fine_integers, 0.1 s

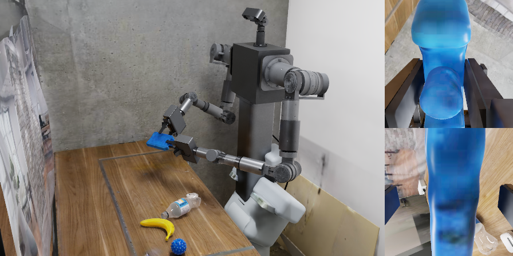R 481 -89 254, 71 50 -50, -41 -29 -87, 66. L 468 -24 235, 57 -82 -1, 41 28 87, 24. Camera 996 1732 989, -33 -88 -34, -94 35 0
48071,-8861,25378,-19040,9923,-5753,6551,46845,-2360,23541,13351,8409,655,2392

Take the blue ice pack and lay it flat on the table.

48086,-8847,25405,-19045,9920,-5760,2560,46861,-2349,23523,13351,8410,657,963
